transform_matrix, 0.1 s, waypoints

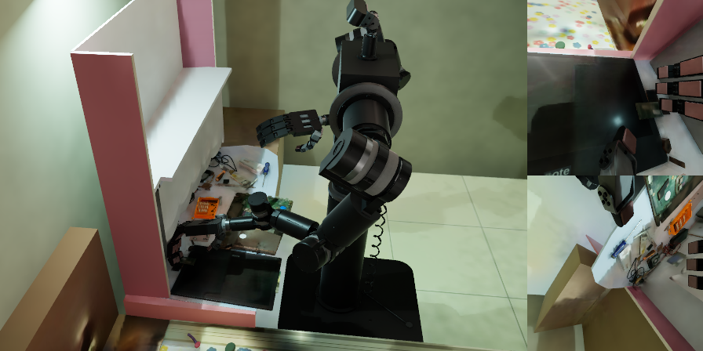R 274 -423 177, 31 67 -67, 94 -34 9, 117, tips -36 86 166, 67 209 226, 63 236 201, 63 256 169. L 549 205 45, 34 -52 -78, -70 -69 15, 89, tips -29 -95 161, 8 -186 190, -4 -213 169, -4 -230 138. Camera 117 1550 1361, 12 -82 -56, -99 -14 0
right matrix: 0.163 0.937 0.309 0.274 0.659 -0.336 0.673 -0.423 0.735 0.094 -0.672 0.177; gripper: 0.117; thumb: -0.036 0.086 0.166; index: 0.067 0.209 0.226; middle: 0.063 0.236 0.201; ring: 0.063 0.256 0.169
left matrix: 0.623 -0.703 0.342 0.549 -0.498 -0.695 -0.519 0.205 0.603 0.153 -0.783 0.045; gripper: 0.089; thumb: -0.029 -0.095 0.161; index: 0.008 -0.186 0.190; middle: -0.004 -0.213 0.169; ring: -0.004 -0.230 0.138

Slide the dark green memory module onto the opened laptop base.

right matrix: 0.162 0.937 0.310 0.275 0.659 -0.336 0.673 -0.423 0.734 0.095 -0.672 0.178; thumb: -0.035 0.086 0.165
left matrix: 0.624 -0.703 0.342 0.540 -0.496 -0.694 -0.521 0.205 0.604 0.155 -0.782 0.052; gripper: 0.088; thumb: -0.029 -0.094 0.161; middle: -0.003 -0.213 0.169
